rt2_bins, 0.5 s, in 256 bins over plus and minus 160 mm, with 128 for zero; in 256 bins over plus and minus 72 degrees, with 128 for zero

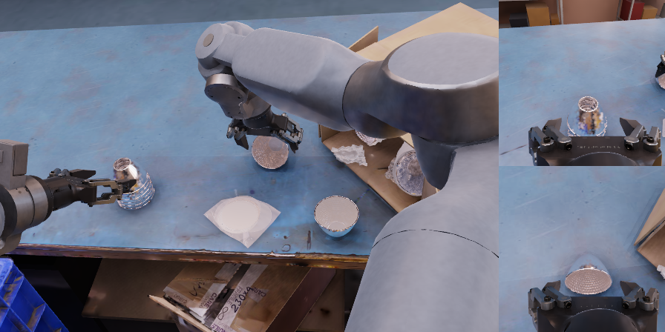R 679 -64 41, 34 -4 -94, -12 -99 0, 88. L 566 195 87, 77 -23 -59, -26 -97 3, 85. Camera -2 -204 719, 67 18 -72, 13 -98 -13

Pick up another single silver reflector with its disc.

0 130 128 122 128 128 128 107 114 77 156 68 154 120 35
